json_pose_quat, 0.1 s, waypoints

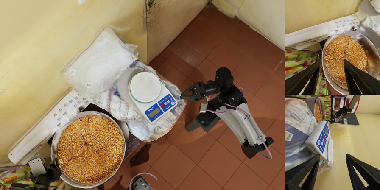R 154 -185 287, 51 85 -10, 0 11 99, 62. L 360 435 239, 53 -36 -77, -40 -90 14, 54. Camera 91 108 1303, 18 -16 -97, -70 -71 -2
{"right": {"position": [0.154, -0.185, 0.287], "rotation": [0.199, 0.177, 0.719, 0.642], "gripper": 0.062}, "left": {"position": [0.360, 0.435, 0.239], "rotation": [0.135, 0.925, -0.172, 0.312], "gripper": 0.054}}

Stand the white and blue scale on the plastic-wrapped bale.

{"right": {"position": [0.143, -0.179, 0.299], "rotation": [0.161, 0.169, 0.717, 0.657], "gripper": 0.063}, "left": {"rotation": [0.134, 0.926, -0.172, 0.310]}}
